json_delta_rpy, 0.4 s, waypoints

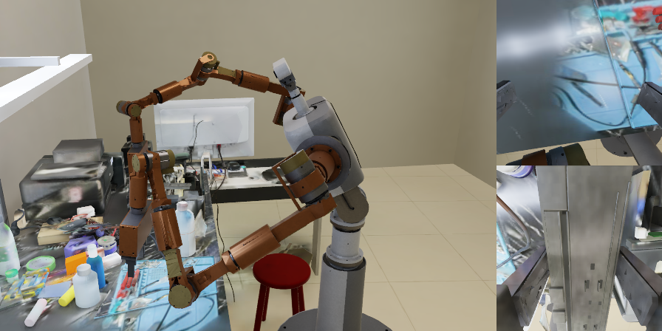R 775 -71 212, 1 0 -100, 8 -100 0, 39. L 647 449 207, 11 -1 -99, -1 -100 1, 84. Base. Camera 310 1464 854, 4 -94 -34, -100 -4 0

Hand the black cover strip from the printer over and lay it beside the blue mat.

{"right": {"position": {"x": -0.9, "y": 7.3, "z": 1.6}, "rotation": {"roll": 0.6, "pitch": 0.6, "yaw": -0.8}, "grip": 0.39}, "left": {"position": {"x": 0.1, "y": -0.2, "z": -0.3}, "rotation": {"roll": -0.1, "pitch": -0.1, "yaw": 0.0}}}
